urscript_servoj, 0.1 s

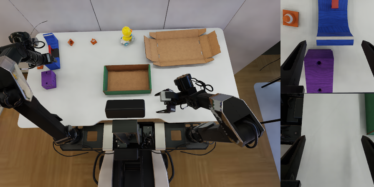R joints 26 88 -24 0 45 -55, 148 -128 60, -2 77 -64, 100 2 0, 84. L joints 20 113 -83 39 -3 7, 373 456 83, 35 8 -93, 21 -98 0, 83. Camera -48 -36 820, 31 0 -95, -1 -100 0
servoj([0.4574, 1.5327, -0.4156, -0.0076, 0.7938, -0.9535]) # right
rq_move(32) # right
servoj([0.3430, 1.9660, -1.4490, 0.6803, -0.0530, 0.1156]) # left
rq_move(35) # left

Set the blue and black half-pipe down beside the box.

rq_move(33) # right
servoj([0.3386, 1.9739, -1.4300, 0.6602, -0.0490, 0.1125]) # left
rq_move(33) # left
